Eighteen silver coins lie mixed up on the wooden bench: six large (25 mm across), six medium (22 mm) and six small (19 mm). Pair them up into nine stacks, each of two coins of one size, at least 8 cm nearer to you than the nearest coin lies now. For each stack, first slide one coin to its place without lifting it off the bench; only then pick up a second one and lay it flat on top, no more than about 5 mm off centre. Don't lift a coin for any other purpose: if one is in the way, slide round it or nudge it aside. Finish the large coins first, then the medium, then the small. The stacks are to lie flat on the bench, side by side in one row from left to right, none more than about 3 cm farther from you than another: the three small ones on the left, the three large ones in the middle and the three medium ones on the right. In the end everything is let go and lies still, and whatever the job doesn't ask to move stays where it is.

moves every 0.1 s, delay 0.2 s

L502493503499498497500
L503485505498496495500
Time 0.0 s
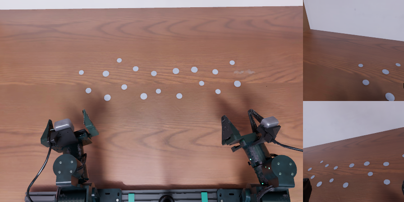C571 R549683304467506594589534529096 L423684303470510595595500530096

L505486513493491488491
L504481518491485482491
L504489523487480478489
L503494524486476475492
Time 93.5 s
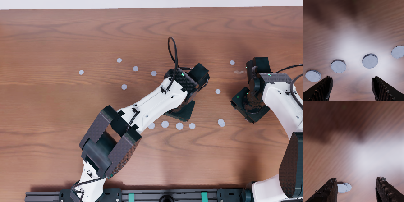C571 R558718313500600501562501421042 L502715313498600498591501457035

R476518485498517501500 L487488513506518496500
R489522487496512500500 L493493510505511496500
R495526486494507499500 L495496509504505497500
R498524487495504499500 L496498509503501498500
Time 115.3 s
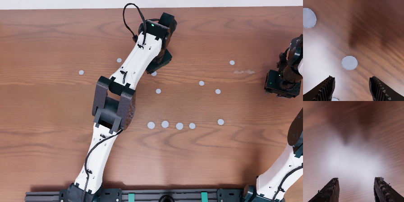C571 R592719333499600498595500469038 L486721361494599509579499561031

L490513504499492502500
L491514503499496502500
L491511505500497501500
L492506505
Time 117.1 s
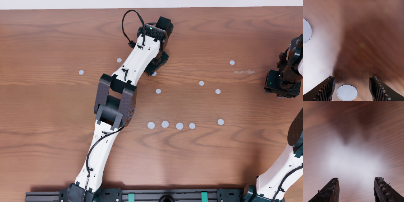C571 R592719333499600498595500469038 L484729363492599509573500568024

L514498488
L517498483
L521499478498498500500
L523499473497497499500
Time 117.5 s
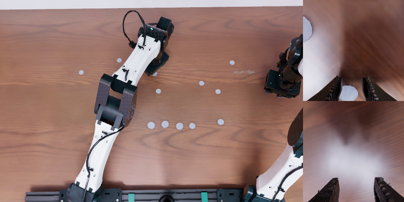C571 R592719333499600498595500469038 L486729362490599509572501569018

L524498473497496497500
L524500472497495497500
L525501472496495496500
L525502472496496496500
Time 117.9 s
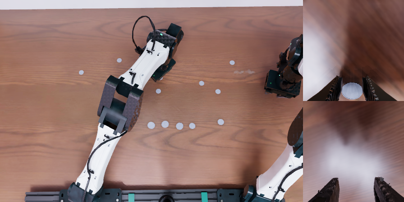C571 R592719333499600498595500469038 L491729355489599509570502571018

L526503472496497496500
L527503471495497496500
L527502470495498496500
L527504470495499495500
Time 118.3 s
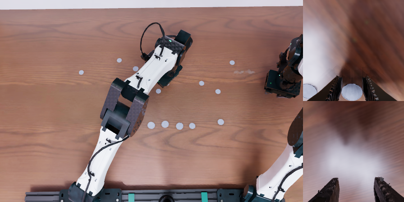C571 R592719333499600498595500469038 L498729350489599508567501574018

L527503469494500495500
L527505469494501496500
L527505469494502496500
L532503463493503495500
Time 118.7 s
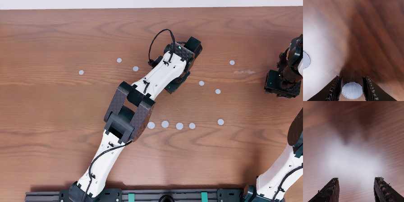C571 R592719333499600498595500469038 L504729344491599508567500574018

L534503461493504496500
L533502462493505495500
L527503467493505496500
L522503469494506496500
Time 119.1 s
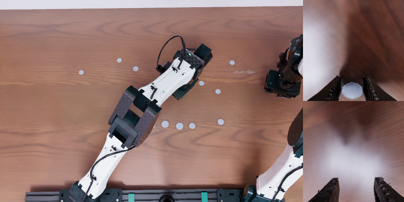C571 R592719333499600498595500469038 L512729337492599507570500572018

L523504469494507497500
L523506467493508497500
L525504465493509497500
L527503461493511497500
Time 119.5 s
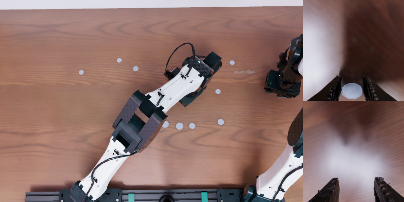C571 R592719333499600498595500469038 L517729332494600507573500568018

L528503459493512497500
L523504463493512497500
L520506465493512497500
L513507472493509498500
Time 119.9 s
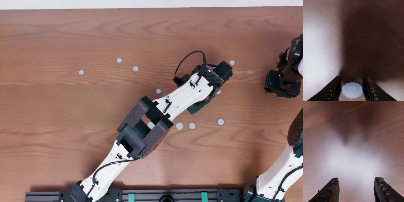C571 R592719333499600498595500469038 L525730324495600506579500561018

L512505472493509498500
L511504472493509498500
L511503471493509499500
L509503474493508499500
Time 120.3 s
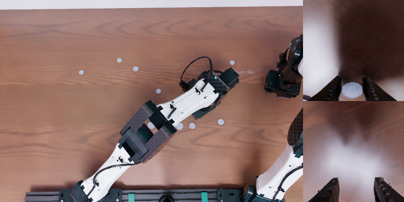C571 R592719333499600498595500469038 L529730320497600505583499556018

L508504477493507499500
L506506479494506499500
L505505480494505499500
L505505478494506500500
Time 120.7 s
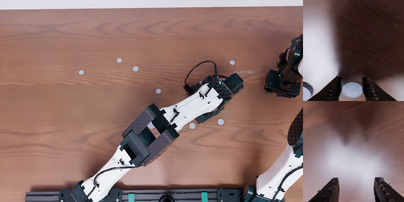C571 R592719333499600498595500469038 L531730316498600504586500552018

L506504477494506500500
L506502477494506500500
L504502480494505499500
L503502484495504499500
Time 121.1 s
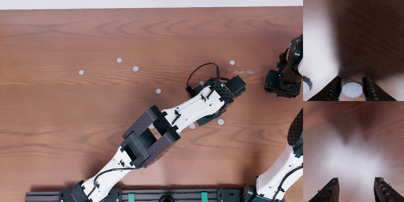C571 R592719333499600498595500469038 L533730313498600504587500549018

L501501486495503500512
L501501487495503500512
L500501488496503500506
L500501491496503500500
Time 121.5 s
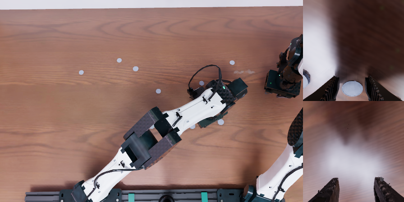C571 R592719333499600498595500469038 L534730312499600502588500548029

L499501491496503500500
L499501491496502500500
L499501491496502500500
L499501491496502500500
L499501491496503500500
L499501491496503500500
L500500500500500500500
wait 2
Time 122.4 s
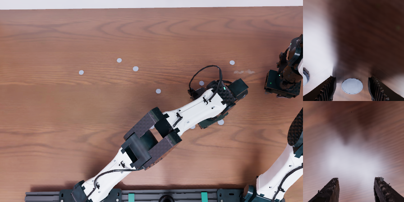C571 R592719333499600498595500469038 L534730311499600502588500547029

hold
L499500498
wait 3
L507478505503500495500
L515456511507500490500
L505449517506503491505
L495442522506505493505
L476442538507511494500
L460446556508515494500
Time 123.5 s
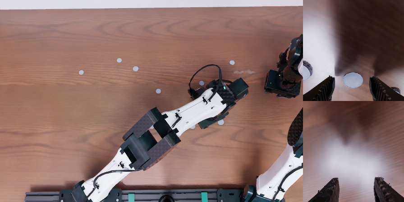C571 R592719333499600498595500469038 L533725310499600501589500546033

L443457567508519496500
L434469566508523498500
L432484560505527501506
L433492557504530502506
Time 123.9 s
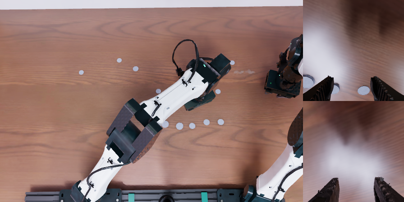C571 R592719333499600498595500469038 L516717328502600504593497536033

L435497557503531501500
L434503556502531502500
L435503558502531502500
L435498559503531501500
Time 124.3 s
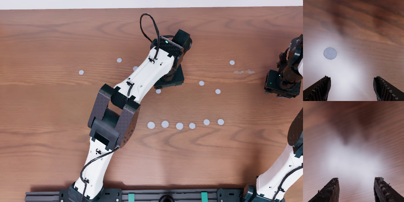C571 R592719333499600498595500469038 L493718345501600504599498513039

L444495555504529500500
L451494550505526500500
L467500536505521500500
L478505526504516499500
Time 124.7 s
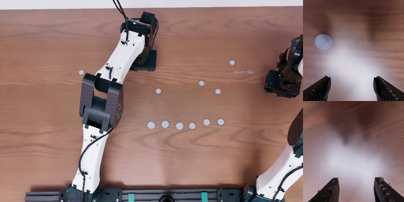C571 R592719333499600498595500469038 L473720361500600502600500490039

L488509515502511499500
L492510510502507499500
L493511507502504500500
L492512503501502500500
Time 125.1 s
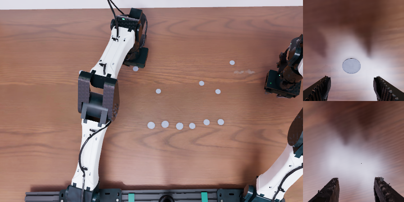C571 R592719333499600498595500469038 L469725364500600501598500478039

L492511502
L493507504
L494506507
L494509506
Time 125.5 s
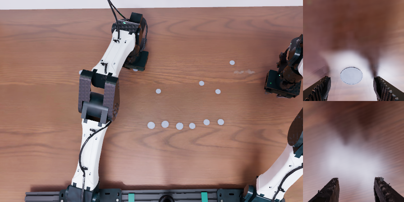C571 R592719333499600498595500469038 L468729363500600500597500477039

L493509506
L493509504
L493509504
L493509504
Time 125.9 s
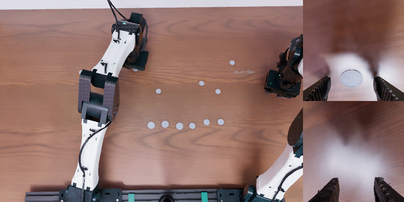C571 R592719333499600498595500469038 L469729364500600502597500477039

L493508504
L493509504
L493508504
L493508504
L494509506
L494509508
L494508508
L494508508
L494508507500501500471
L494508507500501500471
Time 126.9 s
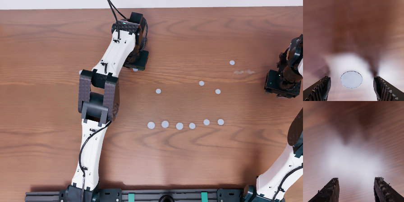C571 R592719333499600498595500469038 L469729364500600502597500477039

L494508506500501500486
L494508506500500500490
L494508506500500500490
L494508505500500500490
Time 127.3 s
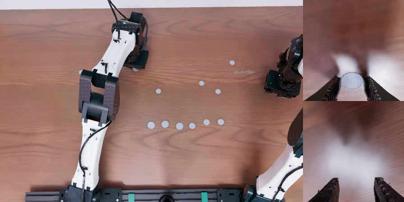C571 R592719333499600498595500469038 L469729365500600502597500476021

L499481510506500498490
L505453515512500497490
L511449504509503497490
L516445495507505498490
L532447477505510498490
L547456463504515498490
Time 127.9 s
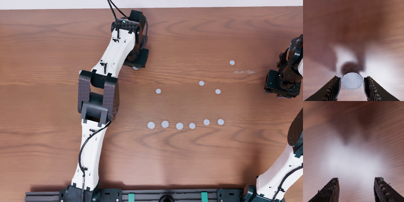C571 R592719333499600498595500469038 L470724364501600504597500476021

L559465454504519498490
L564471454506521497490
L564475456507521497490
L563477456506521496490
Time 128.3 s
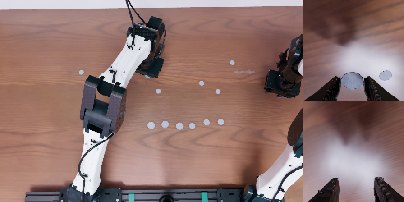C571 R592719333499600498595500469038 L488719347501600501591500458021

L563477457506521496490
L563477457506521496490
L564483456505521496490
L563488455504521497490
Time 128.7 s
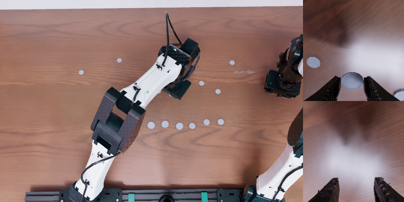C571 R592719333499600498595500469038 L509719329501600500578500438021

L555495462503518497490
L549502470502515498490
L536505484502510498490
L524507493502507499490
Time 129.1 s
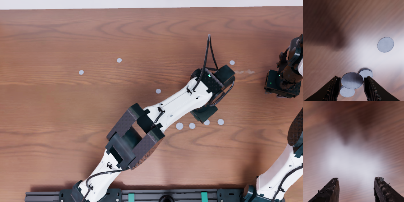C571 R592719333499600498595500469038 L528719312502600500562499421021

L514502502503504498490
L511498508503502497490
L509498511504501496490
L509500510503501496490
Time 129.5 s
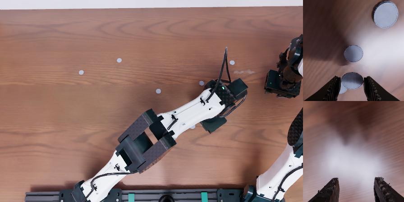C571 R592719333499600498595500469038 L532724308499600498558499419021

L506500509503501497490
L504501507502501498490
L503501506
L502500506
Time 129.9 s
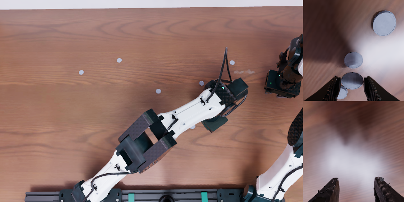C571 R592719333499600498595500469038 L533724309502600500558499419021

L501500506
L502500506
L502500505
L502500506
L502500506
L502500506
L502500506
L502499506
L502499505
L502498504
L502498504
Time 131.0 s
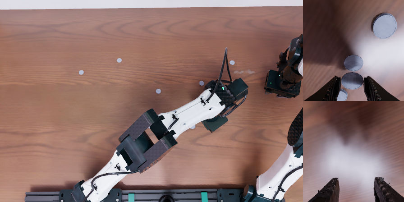C571 R592719333499600498595500469038 L533725309502600500558499418021

L502498503
L502498503
L502498503
L502498503
L502498503
L502498503
L502498503
L501498503
L502498502
L502498502
L502498502
L501498502
L504501503
L506505503501501499490
L506507504
L506506505
L505503504
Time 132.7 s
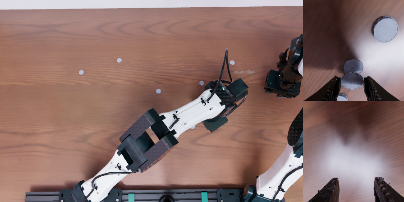C571 R592719333499600498595500469038 L534727310502600500557499418021

L504501504
L504498503
L502499502
L501499501
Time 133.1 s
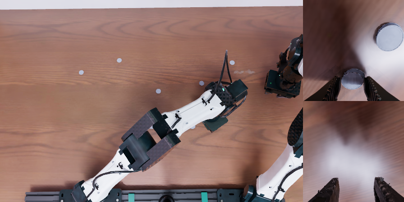C571 R592719333499600498595500469038 L535729310503600501557499418021

L501499501
L501499501500500500514
L500499501500500500511
L500499501500500500506
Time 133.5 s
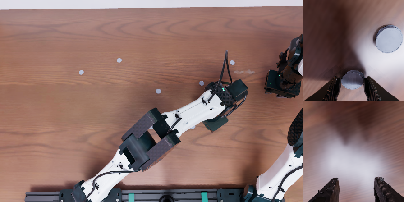C571 R592719333499600498595500469038 L535729310503600501557499418024

L501498501
L501498501
L501498501
L500502501500500501500
L499505500
L499504500
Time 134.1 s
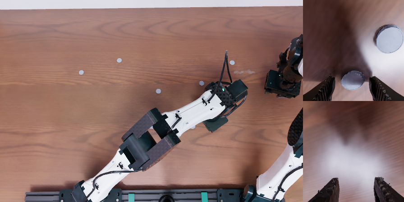C571 R592719333499600498595500469038 L535729310503600501557499418031

L499504500
L499504500
L499503500
L499504500
L499504500
L499504500
L499503500
L499504500
L499504500
L499504500
L499504500
L499504500
L499503500
L499504500
L499503500
L499503499
L499503500
L499503500
L499504500
L499503500
L507480505503500496500
L515456511507500490500
L504449515506497491500
L492443518505494493500
L469443527504487493500
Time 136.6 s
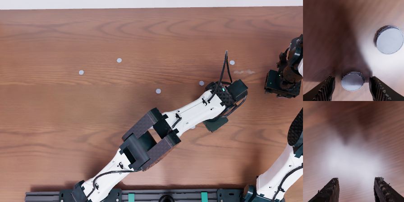C571 R592719333499600498595500469038 L536728311504600502557499418031

L450448537504480494500
L432462540503474495500
L426475539502471497500
L425483535501471498500
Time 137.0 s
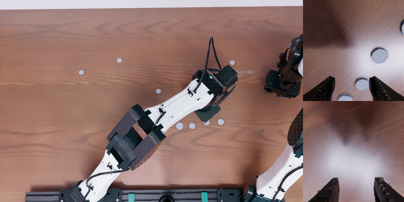C571 R592719333499600498595500469038 L521717320506600505569499428031

L426485533501472498500
L427483533502472497500
L428481533503472497500
L427486532502472498500
